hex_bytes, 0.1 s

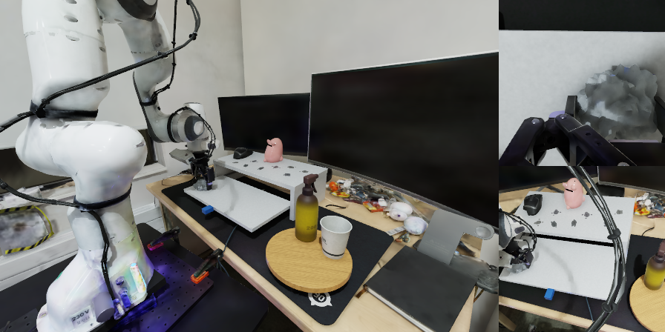R -214 383 847, -1 100 3, -70 -2 72, 75. Camera 449, -2 33 94, 100 5 0

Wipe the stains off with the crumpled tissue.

8067B380180080080098E
